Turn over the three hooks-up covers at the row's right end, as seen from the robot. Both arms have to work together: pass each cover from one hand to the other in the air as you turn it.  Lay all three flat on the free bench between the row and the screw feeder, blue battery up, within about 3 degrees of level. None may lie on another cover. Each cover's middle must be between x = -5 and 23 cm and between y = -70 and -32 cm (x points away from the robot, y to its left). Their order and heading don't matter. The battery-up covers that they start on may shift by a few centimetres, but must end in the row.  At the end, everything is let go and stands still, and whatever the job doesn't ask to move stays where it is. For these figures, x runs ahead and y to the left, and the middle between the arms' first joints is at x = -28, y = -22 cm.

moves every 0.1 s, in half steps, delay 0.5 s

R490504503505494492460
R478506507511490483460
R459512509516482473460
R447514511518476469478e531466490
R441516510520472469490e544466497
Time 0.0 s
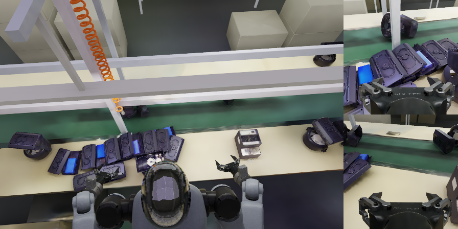C559 R573809360474560576595501532102e576765216 L404808350518558579598497480102e414757203

R441518508518470467500
R443520510518470469500
R445518512518468469500
R447520513518466469500
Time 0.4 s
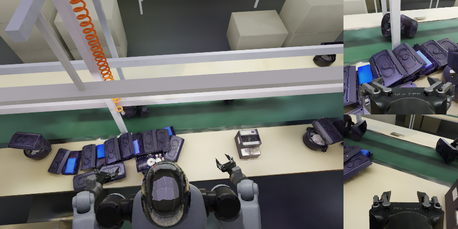C559 R569811363476556579590482539058e577763215 L404808350518558579598497480102e414757203

R447518514520464471500
R449520515520464473500
R449520515520462471500
R449520517520460471500
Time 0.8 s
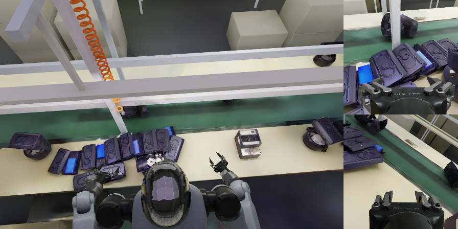C559 R559814365473551582575458551052e584759216 L404808350518558579598497480102e414757203

R451520517522460473500
R453522517522458475500
R453524517522458475500
R456522521526456476500
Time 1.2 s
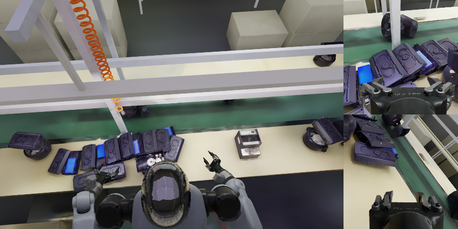C559 R548818368461546580545434560052e593761223 L404808350518558579598497480102e414757203

R455522519526456476500
R459524519526456476500
R455522519528454478500
R458526523529452480500
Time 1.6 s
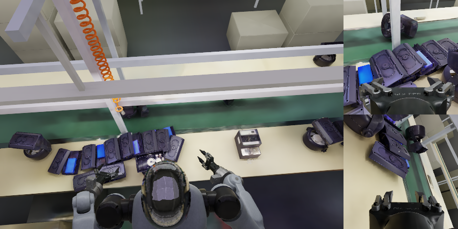C559 R538822371447542573513418556052e602764234 L404808350518558579598497480102e414757203

R458526523531452480500
R466526522529460482500e532502596
R471522518525464486500e534492592
R481520511517472489500
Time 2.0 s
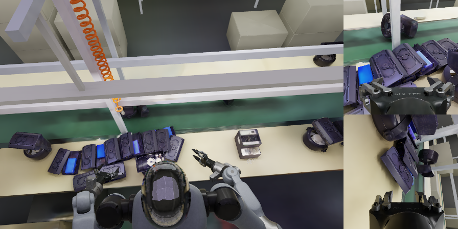C559 R530826374433540563485410541052e609767246 L404808350518558579598497480102e414757203

R487514513513480493500
R493508508508490497500e512492533
R500502506e513486519
hold
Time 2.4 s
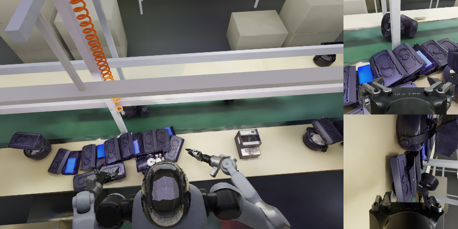C559 R520831378419538545462408508052e614772265 L404808350518558579598497480102e414757203

hold
hold
hold
hold
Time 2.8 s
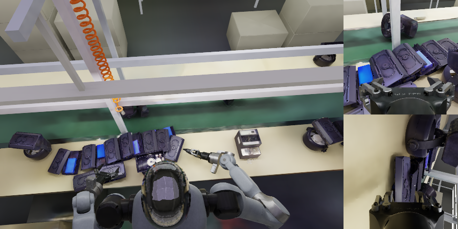C559 R518833380416538539457410496052e616771274 L404808350518558579598497480102e414757203

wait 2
R481514511
R462528522
R446532524e475534540
R444530526e477528545
R453524521
R461518517
R461510517
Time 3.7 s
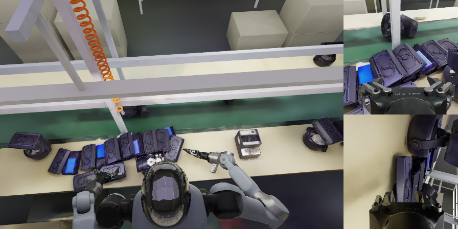C559 R516835381416538539457410496052e616772276 L404808350518558579598497480102e414757203

R455504519e484516533
R467494510e498500528
R488490501
R498484500500500500491
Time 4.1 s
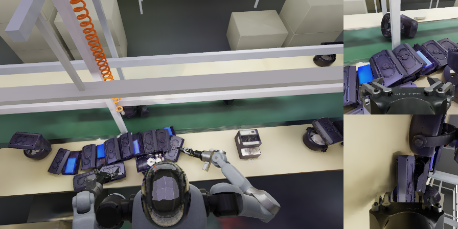C559 R506840386416538538457410496052e611778283 L404808350518558579598497480102e414757203

R498480500500500500491
R496478500500500500481e513486511
R496482500500500500486e515484513
R496488500502498500474
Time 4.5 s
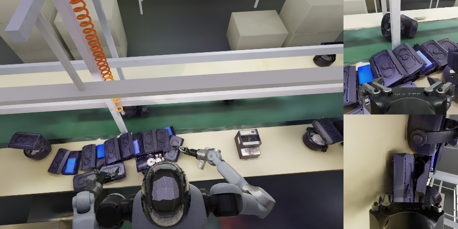C559 R500841389416538539457410496052e608781287 L404808350518558579598497480102e414757203

R496490500502498502480
R496492500500500502482
R496492500500500502482
R496492500502500502482
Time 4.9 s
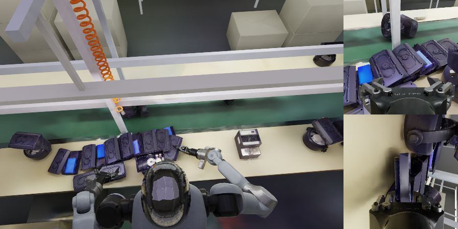C559 R500839389417539539457410497038e610779288 L404808350518558579598497480102e414757203

R496492500
R496492502
R498494502
R498496502
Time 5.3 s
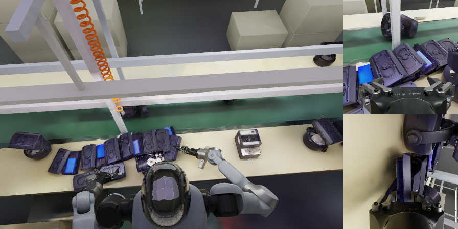C559 R500838389416539539456410497033e611778289 L404808350518558579598497480102e414757203

R498496502
hold
hold
hold
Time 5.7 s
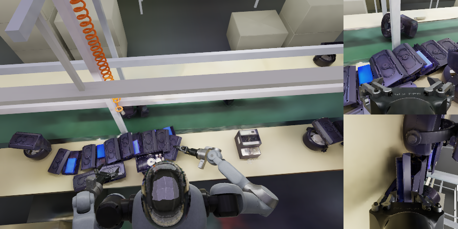C559 R500838388416539539457410496033e611778289 L404808350518558579598497480102e414757203

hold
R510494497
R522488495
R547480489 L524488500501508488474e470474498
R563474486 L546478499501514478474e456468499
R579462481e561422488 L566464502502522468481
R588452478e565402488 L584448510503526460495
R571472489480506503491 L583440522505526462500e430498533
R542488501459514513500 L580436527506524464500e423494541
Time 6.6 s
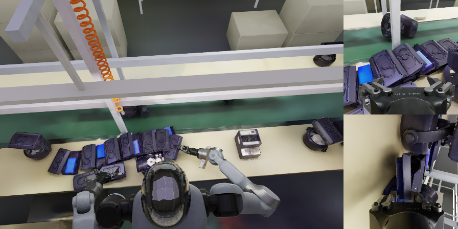C559 R503835388416537539458409496033e614775288 L405807351520558579598495479099e413757203

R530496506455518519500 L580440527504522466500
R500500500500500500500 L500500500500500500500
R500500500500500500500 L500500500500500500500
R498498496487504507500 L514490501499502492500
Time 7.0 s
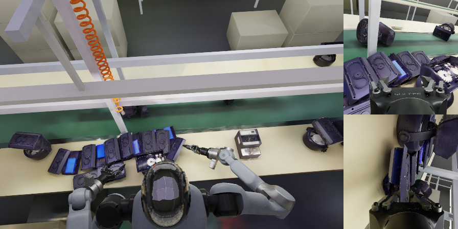C559 R517825386415536539460408499016e623762286 L421797352546548575589472464077e403755206

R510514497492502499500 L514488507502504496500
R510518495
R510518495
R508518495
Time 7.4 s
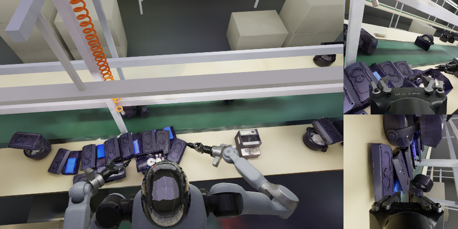C559 R519821387415534539469406515015e625759285 L429791355558539572581462456077e395755211

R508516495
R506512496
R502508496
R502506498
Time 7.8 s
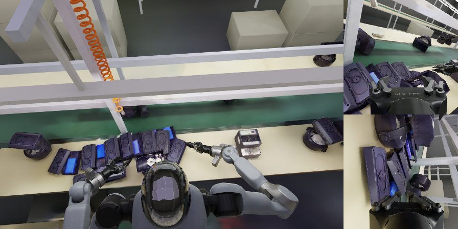C559 R518820387414533539473406519015e625759285 L431789355560537571579460455077e394755212

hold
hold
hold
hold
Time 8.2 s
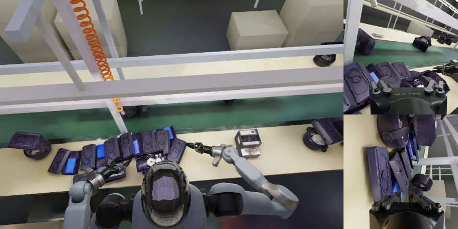C559 R519821386414534539472406520015e625759285 L431789355560537571579460454077e394755212

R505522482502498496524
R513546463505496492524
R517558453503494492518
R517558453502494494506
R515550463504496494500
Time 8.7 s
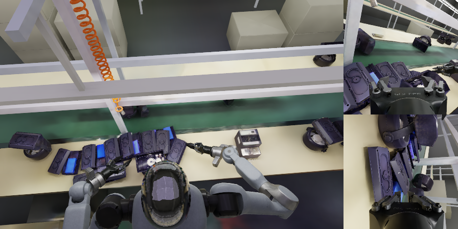C559 R520822386414535539471406520015e625759285 L431789355560537571579460454077e394755212

R512546465502498494500e506488498
R510530475e506488504
R509524481500498498500
R504510494
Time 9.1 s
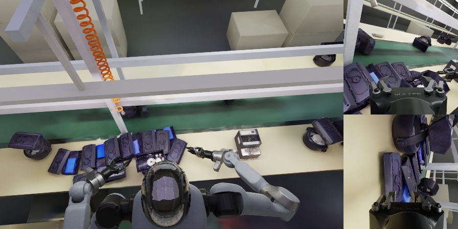C559 R522829380415537537467407517038e626758283 L431789355560537571579460454077e394755212

hold
hold
hold
R475500512504500502500
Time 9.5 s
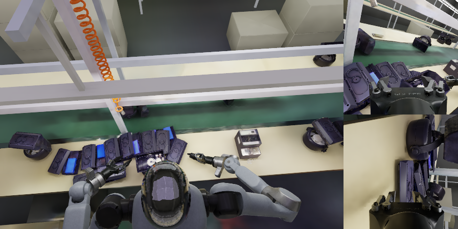C559 R524838373415540536463408514039e627756282 L431789355560537571579460454077e394755212

R450502525506500504500
R444506526
R454512525
R462514522
R463510520
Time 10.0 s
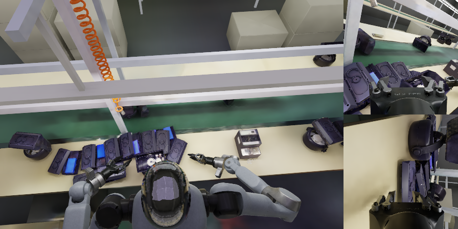C559 R524840373415540535462408513039e626757282 L431789355560537571579460454077e394755212

R471506516
R477502513e493510518
R489496507500500500492e503496516
R498490504500500500492
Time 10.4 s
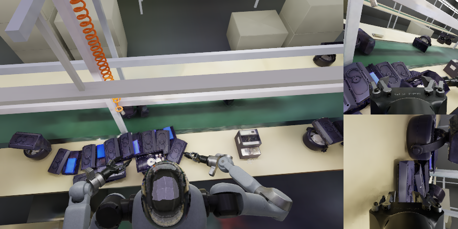C559 R515842377415538536464407511039e621766284 L431789355560537571579460454077e394755212

R498482506502500500462
R489476507502500502466
R489464507507498516478
R498466506512498525482
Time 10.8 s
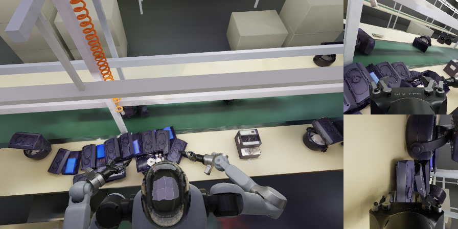C559 R509843379415537536464407512038e618770286 L431789355560537571579460454077e394755212

R504486504507502516486
R502500502500502504488
R502502502500500500488
R504500504500500500488
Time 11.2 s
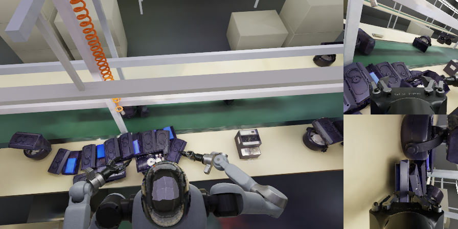C559 R508839379413534536467406510017e619769287 L431789355560537571579460454077e394755212

R504502504
R502502504
hold
hold
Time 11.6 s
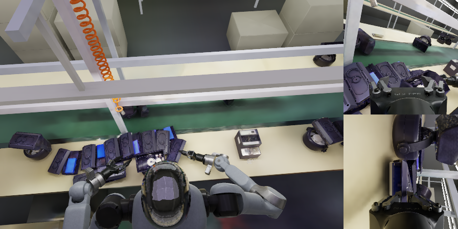C559 R507836380410524537476403506012e618771286 L431789355560537571579460454077e394755212

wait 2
R500488502504500506490
R496476504507500515490
R488460503509500521490
R482454503509500523490
R486444501507498518492
R490432499505498514492
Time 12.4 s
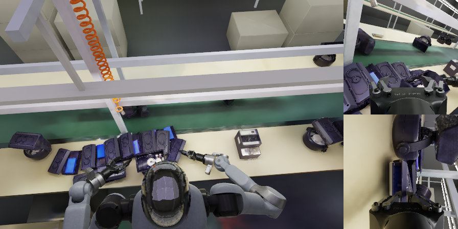C559 R507836380410523537477403506012e617771286 L431789355560537571579460454077e394755212

R506420494503500510492
R517414487504498506492
R529424480e546432495
R536430476e544426495
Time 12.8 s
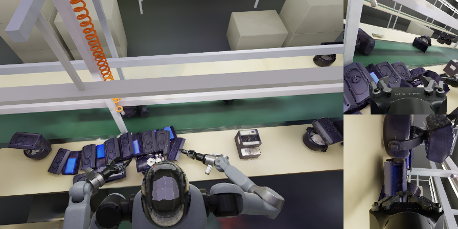C559 R506831381409513538487401501008e616773286 L431789355560537571579460454077e394755212

R528452476
R517464479
R507474488
R498482494
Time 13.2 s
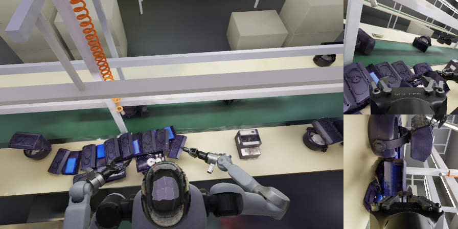C559 R508820381408508539491400500008e620767285 L431789355560537571579460454077e394755212

R492486495
R492486495
R494486496
R492486495
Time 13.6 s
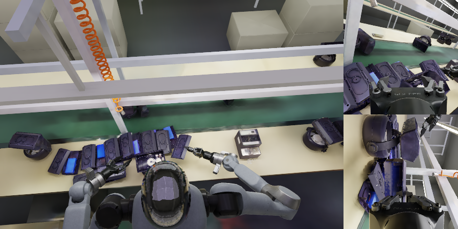C559 R516812378408508538491400499008e627756284 L431789355560537571579460454077e394755212

R494490496
R498494498
hold
hold
hold
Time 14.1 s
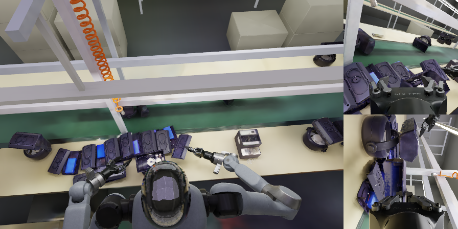C559 R516811377408507538492400499008e627755284 L431789355560537571579460454077e394755212

hold
R508496501489510507492 L518486505499504492500
R514490503479518513492 L535472512499508484500
R520490499469526520492 L557454524500510476500e445494540
